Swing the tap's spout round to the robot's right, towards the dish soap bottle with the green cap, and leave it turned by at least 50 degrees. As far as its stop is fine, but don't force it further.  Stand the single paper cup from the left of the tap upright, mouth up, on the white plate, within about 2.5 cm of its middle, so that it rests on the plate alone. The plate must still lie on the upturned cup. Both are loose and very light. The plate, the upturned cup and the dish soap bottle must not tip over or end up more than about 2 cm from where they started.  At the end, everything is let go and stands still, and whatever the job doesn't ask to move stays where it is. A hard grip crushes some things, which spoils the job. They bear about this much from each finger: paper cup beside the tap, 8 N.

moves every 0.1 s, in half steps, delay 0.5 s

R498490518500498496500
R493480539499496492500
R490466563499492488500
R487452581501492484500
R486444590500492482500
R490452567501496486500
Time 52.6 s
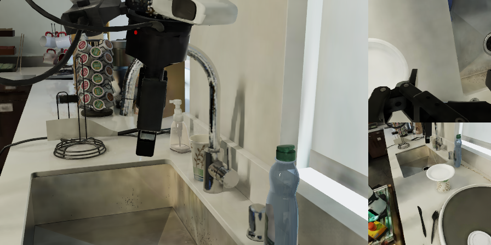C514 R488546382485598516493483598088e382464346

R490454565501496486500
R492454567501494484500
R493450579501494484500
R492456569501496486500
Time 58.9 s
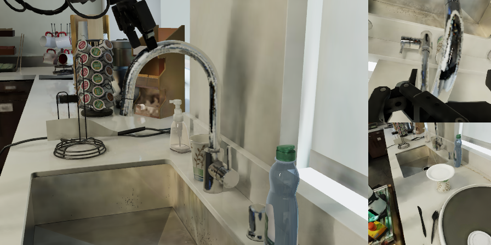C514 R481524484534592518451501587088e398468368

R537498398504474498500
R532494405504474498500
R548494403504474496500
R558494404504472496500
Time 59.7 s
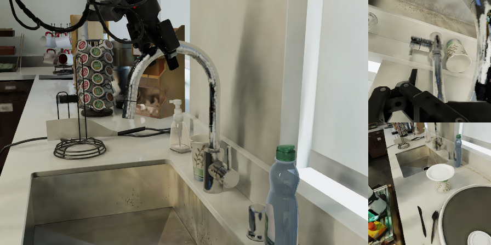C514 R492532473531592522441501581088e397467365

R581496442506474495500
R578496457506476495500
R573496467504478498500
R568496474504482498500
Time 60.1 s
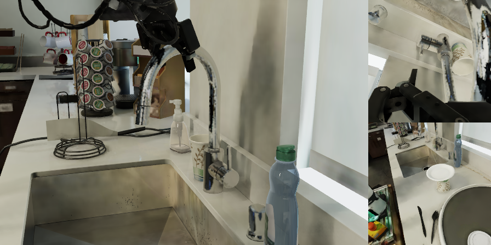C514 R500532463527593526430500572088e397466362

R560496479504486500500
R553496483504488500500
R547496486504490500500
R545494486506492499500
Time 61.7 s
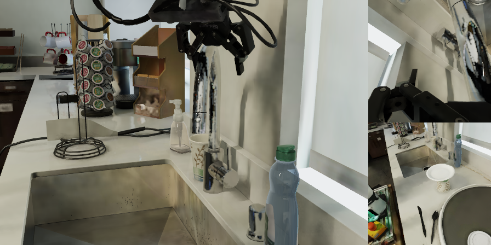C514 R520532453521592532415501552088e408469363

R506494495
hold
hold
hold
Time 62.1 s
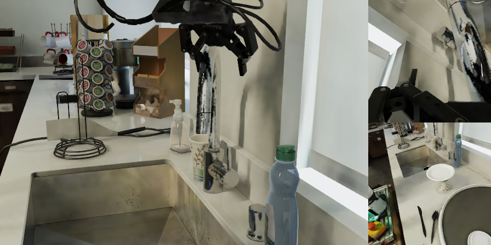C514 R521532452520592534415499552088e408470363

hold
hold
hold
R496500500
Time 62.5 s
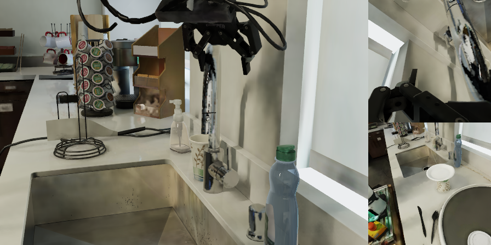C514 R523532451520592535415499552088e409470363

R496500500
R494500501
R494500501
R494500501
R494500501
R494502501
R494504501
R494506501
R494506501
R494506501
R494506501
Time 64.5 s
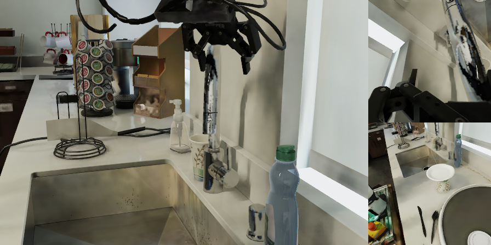C514 R522531451521591535415500552088e408469363

R424424501498522502500
R427452519498524502500
R431488538494526503500
R438514550494528501500
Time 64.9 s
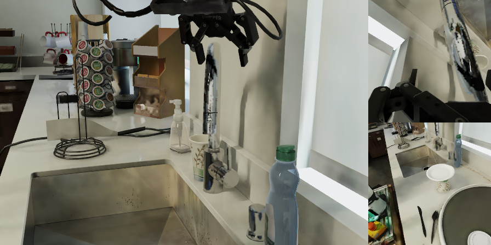C514 R520526451522591535415501553088e405468362

R445526557494528501500
R466522543496522498500
R470520545498522498500
R470520549498526496500
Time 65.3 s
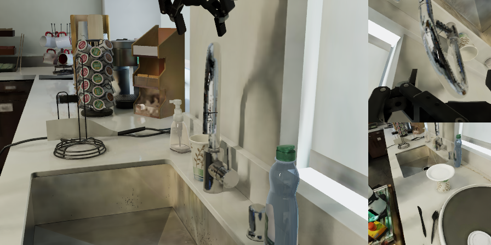C514 R510513452525590534421499561088e397466359

R463522560498528496500
R472518551498522496500
R477526558500522496500
R483534560501524494500
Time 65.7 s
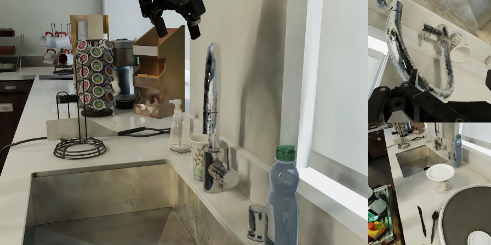C514 R500516461528591530429499570088e394466360

R482544570501528494500
R489538557501522494500
R491544561501520494500
R499550560503522490500
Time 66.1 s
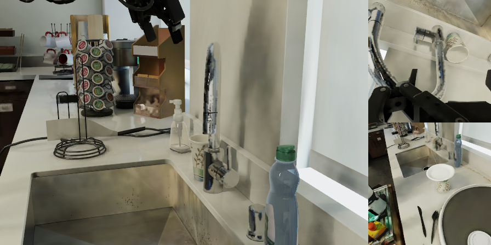C514 R492518469531591525438500578088e393466362

R500560566503526488500
R501550556503520492500
R505558556503518490500
R515564553505518488500
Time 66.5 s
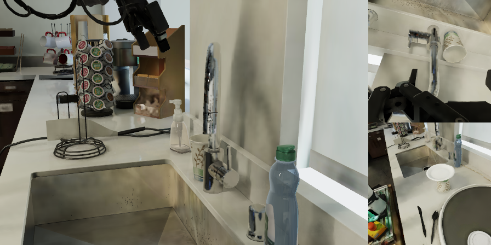C514 R487523477536591522448500585088e394466364

R519574557505520484500
R516562547503516488500
R518568547505514488500
R526570544505514484500
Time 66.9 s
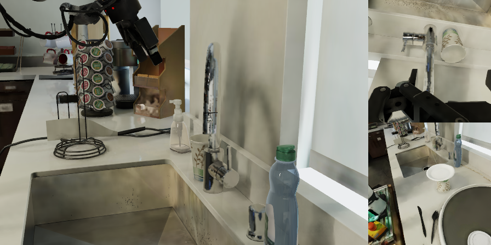C514 R484531485543588518457502590088e398468368

R532578547504516482500
R527564538505512486500
R530568541505514486500
R534568543505514484500
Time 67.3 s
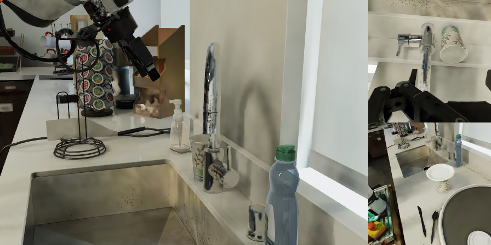C514 R484541491550585516466503594088e402470373

R537576549506516479500
R532562545505512484500
R535566549505514484500
R537568551504516482500
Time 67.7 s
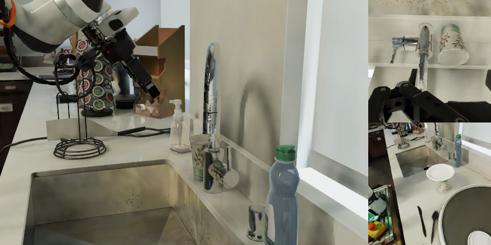C514 R485551496557581514472503596088e406473378

R541576553504518480500
R536562543503516484500
R536560543501514484500
R538552541500514482500
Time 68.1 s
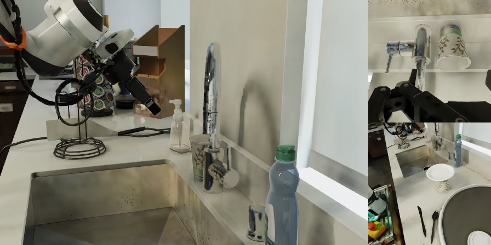C514 R486562500564576512479503598088e409477384

R538548539500514482500
R535546535501514484500
R533540533501512486500
R532526525501510486500
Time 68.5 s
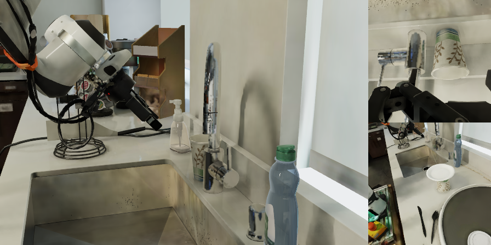C514 R487572505569572510485501599088e412483392

R530520523499508488500
R530516519499508488500
R528514518499506488500
R528516518499506488500
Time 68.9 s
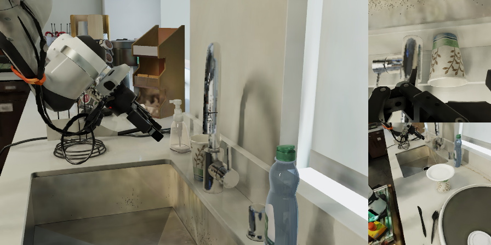C514 R489580509573568507490501600088e413489398

R526518518499506488500
R526518518499508488500
R525514514497506490500
R523508512497504492500
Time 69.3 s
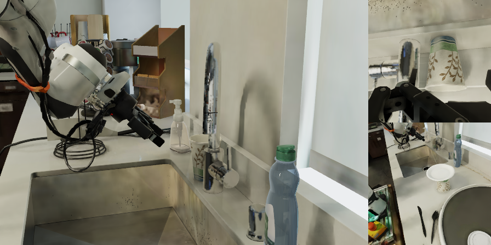C514 R490583511575566505493500600088e414492401

R525504510497504492500
R525500508497504492500
R523500508497504492500
R523500506497504492500
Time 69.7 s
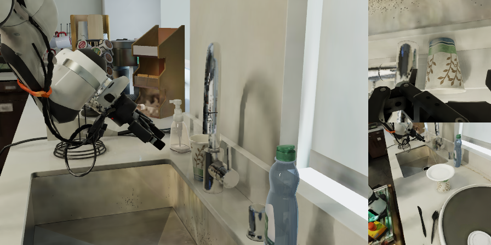C514 R490586512576564505495499600088e414494403

R519502506497502494500
R513504507
R506502503
hold
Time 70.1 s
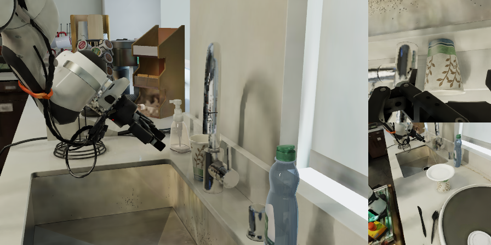C514 R491586512577564504495499600088e414496404

hold
R498496498
hold
R498498496
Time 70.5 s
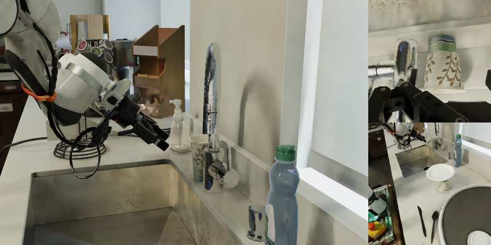C514 R493586513579562502496501600088e415497406

R498498496
R498498496
R498500496
R498500496
R498500496
R498500496
R498500496
R498500496
R498500496
R498500496
R498498496
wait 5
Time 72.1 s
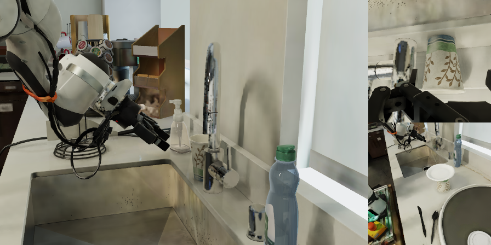C514 R493587514579562502497501600088e415498406

hold
hold
R518512502500502500500
R536522503500506500500
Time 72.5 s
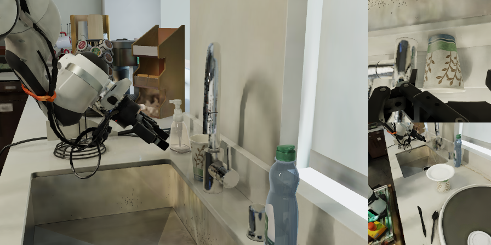C514 R493586513579562502496501600088e415498406

R559538505500510500500
R575552511502512500500
R562548519502510502500
R562546523502510502500
R558540525502508502500
R554534525502508502500
R552530521502506504500
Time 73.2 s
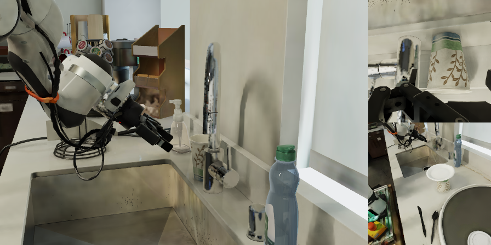C514 R497587511579561500499502600088e415499406

R546528518500506504500
R542524516
R533520515
R530518515
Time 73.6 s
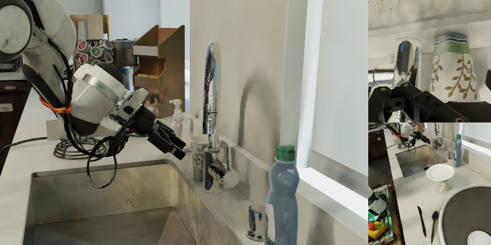C514 R505592512580560497502501600088e419505409

R527518514
R527516514
R529518511
R527518512
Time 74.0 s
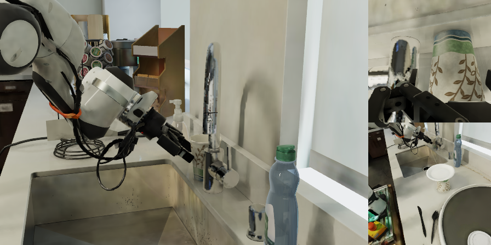C514 R510594512579561496504501600088e421510411

R521518512
R515516513
R511516513
R509516513
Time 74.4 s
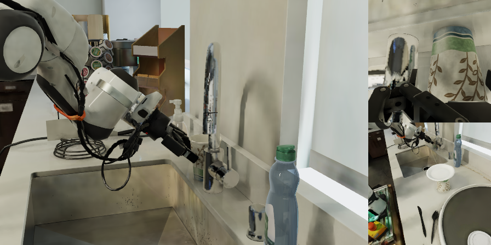C514 R513595512579561496504501600088e422512411

R509512511
R507506509
R505500508
R502496504
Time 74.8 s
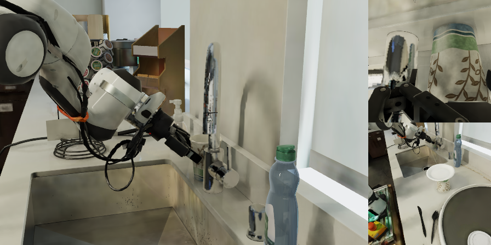C514 R515595512579561495505502600088e423513411

R500496502
R498496500
R496498498
R496500498
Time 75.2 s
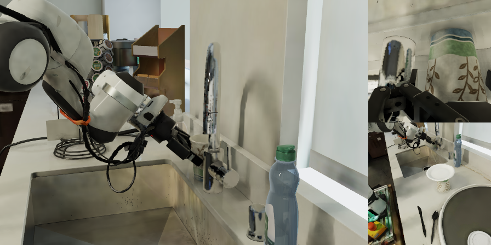C514 R516597513579562495505501600088e423516412

R496500498
R496500498
R496500498
R496500498
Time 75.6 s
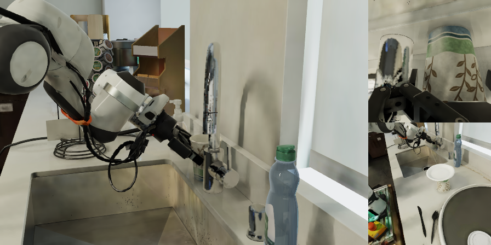C514 R516597514579562495505501600088e423517413

R496500498
R496500498
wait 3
R500500496500500500490
R500498496500500500490
R500498498500500500493
hold
R500496498
R500496498
hold
hold
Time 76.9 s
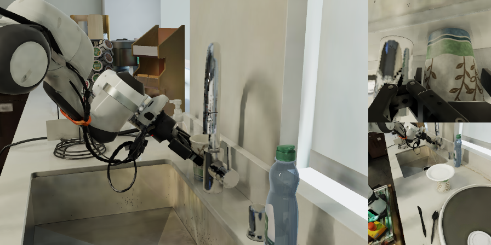C514 R516597514578562495505501600077e423517413

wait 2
R506492497
R510484499
R510472499
R510462499
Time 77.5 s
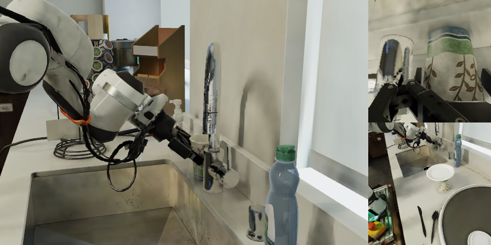C514 R516597514578562495505501600078e423516412

R506448499
R504438498
R502436496
R501440494
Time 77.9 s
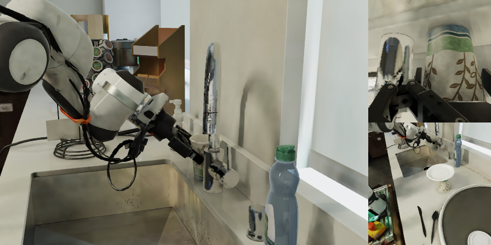C514 R516596514579562496505501600078e423515412

R499462494
R497482494
R497498494
R497504494
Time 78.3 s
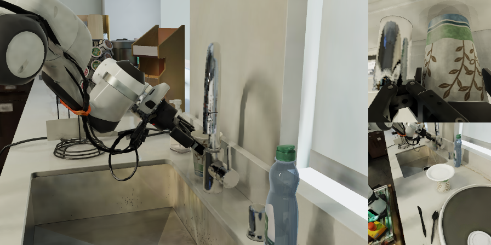C514 R517588515579561497505500600078e423513411

R497504494
R500502496
hold
hold
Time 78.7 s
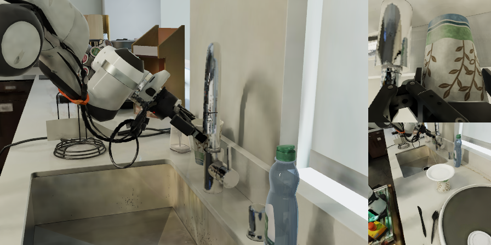C514 R517581515579561497505499600078e422510410

hold
hold
hold
hold
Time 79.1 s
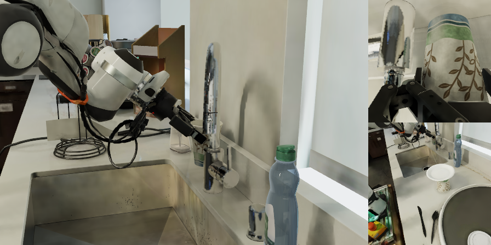C514 R517582514579562496505501600078e422510410

R480492500
R460486498
R434478484
R417472469500504498500
R406468456502506498500
R428474458502506496500
R433476444502508496500
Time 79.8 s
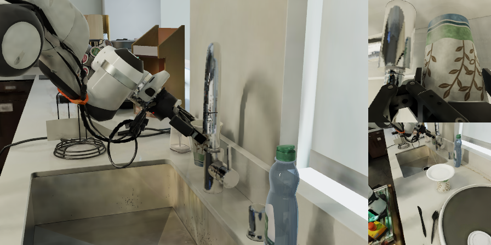C514 R516582514578562496505501600078e422509410

R438478431502510498500
R433476422502512498500
R444478431504512498500
R439474427504512498500
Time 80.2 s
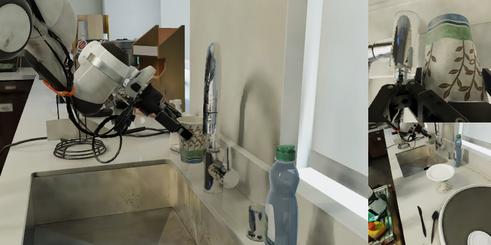C514 R506579513578563495505502600078e418502407

R437474423504512498500
R432474418504512498500
R446478431504510496500
R447474424504512496500
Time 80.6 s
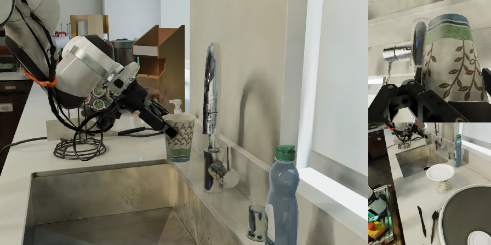C514 R498576505578562492508502600078e414494403

R450474418504514496500
R448472410504516498500
R457474426504512498500
R463472421504514498500
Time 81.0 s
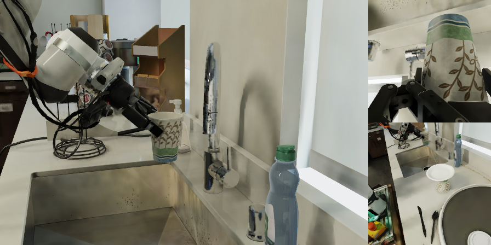C514 R489572497577563488513502599078e409486397

R468470415506514495500
R469470406506516495500
R475474422506514497500
R483474417506514497500
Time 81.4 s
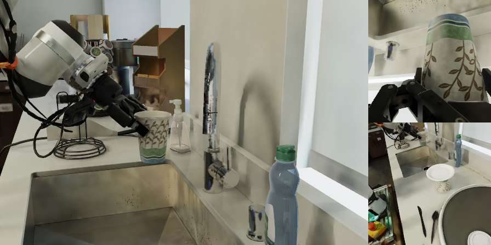C514 R483569486577562484519503598078e404480391

R490472413506516497500
R495470402506518497500
R499474418506516497500
R502474415506516497500
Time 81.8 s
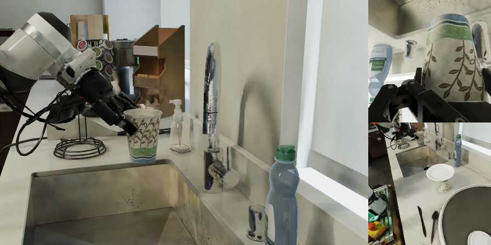C514 R478566475576562479525503597078e400474384

R506474413508516497500
R510474405508518497500
R509478421508514497500
R511478417506514497500
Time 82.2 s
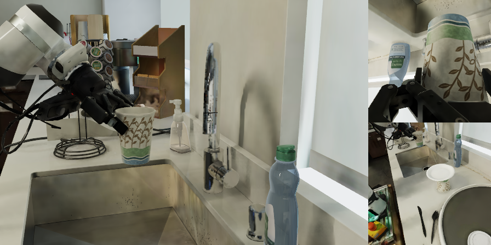C514 R476562463574562473531504595078e396470377

R510480413506516497500
R511480405506516497500
R511484423508514497500
R511484421508514497500
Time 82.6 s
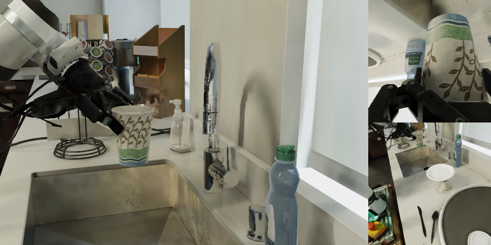C514 R476559451572562468538504592078e392467370

R513486417508514497500
R514486406508514497500
R513488423506512497500
R513490423508512497500
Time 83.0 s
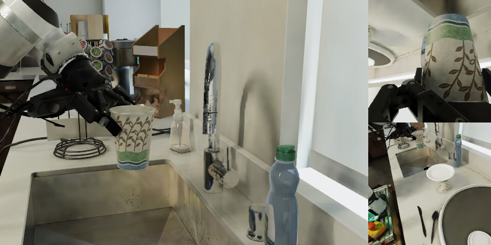C514 R477557439570561463544504590078e389466363

R515492420508512497500
R518494412508512497500
R517496426508510499500
R519496426508508499500
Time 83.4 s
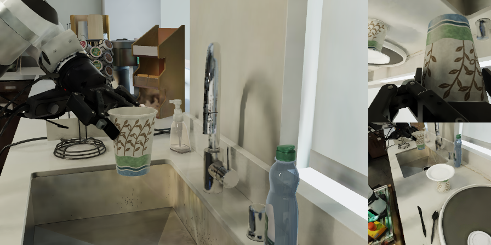C514 R479555427567561458550504586078e385464357

R521496426508508499500
R525498417508508499500
R522498434508504497500
R524496432508504497500
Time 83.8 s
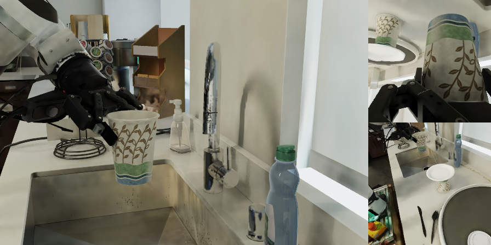C514 R481554414565560453556503583078e382464351

R526494427508504495500
R531494417506504495500
R528494431506502495500
R528494429506502495500
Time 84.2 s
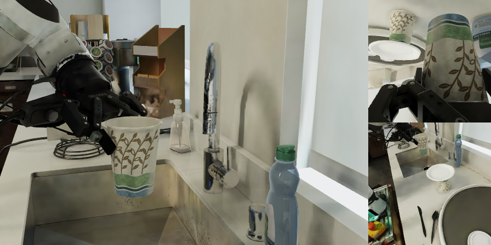C514 R482554402561561449562503578078e379464346

R528494427506504495500
R531494417506504495500
R528494433506502495500
R528494435506502495500
